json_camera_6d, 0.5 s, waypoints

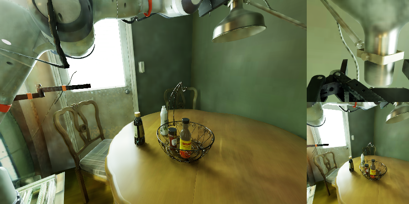R 363 -455 539, 87 -4 49, -49 -9 87, 87. Camera 469, -5 -96 -27
{"arm": {"position": [0.363, -0.455, 0.539], "rotation": [-0.012, 0.996, 0.093, -0.488, -0.087, 0.868], "gripper": 0.087}}

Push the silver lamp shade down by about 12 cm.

{"arm": {"position": [0.361, -0.460, 0.544], "rotation": [-0.034, 0.994, 0.101, -0.493, -0.104, 0.864], "gripper": 0.047}}
